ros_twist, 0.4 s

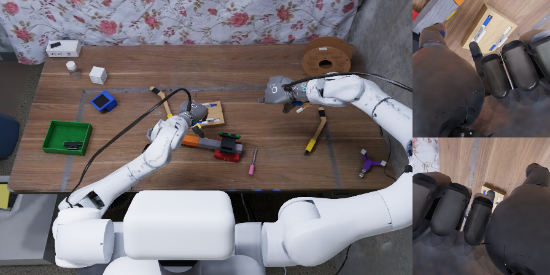R 539 -274 255, 43 -25 -87, -55 -84 -3, 58, tips -61 -129 237, -58 -198 237, -23 -145 131, -4 -146 130, 13 -153 123. L 507 -13 133, -1 1 -100, 100 -2 -1, 41, tips -63 147 219, -63 198 218, -29 158 121, -10 158 117, 5 162 110. Camera -166 -42 1252, 50 1 -87, 1 -100 0

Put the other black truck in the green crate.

right_twist: {linear: {x: 0.000, y: 0.000, z: 0.000}, angular: {x: 0.00, y: 0.00, z: 0.00}}
right_gripper: {position: 0.060}
right_thumb: {thumb_x: 0.000, thumb_y: 0.000, thumb_z: 0.000}
right_index: {index_x: 0.000, index_y: 0.000, index_z: 0.000}
right_middle: {middle_x: 0.000, middle_y: 0.000, middle_z: 0.000}
right_ring: {ring_x: 0.000, ring_y: 0.000, ring_z: 0.000}
right_little: {little_x: 0.000, little_y: 0.000, little_z: 0.000}
left_twist: {linear: {x: 0.003, y: -0.109, z: -0.002}, angular: {x: -0.01, y: -0.08, z: -0.01}}
left_gripper: {position: 0.049}
left_thumb: {thumb_x: -0.003, thumb_y: -0.007, thumb_z: 0.001}
left_index: {index_x: -0.003, index_y: 0.008, index_z: 0.001}
left_middle: {middle_x: 0.000, middle_y: 0.000, middle_z: 0.000}
left_ring: {ring_x: 0.000, ring_y: 0.000, ring_z: 0.000}
left_little: {little_x: 0.000, little_y: 0.000, little_z: 0.000}
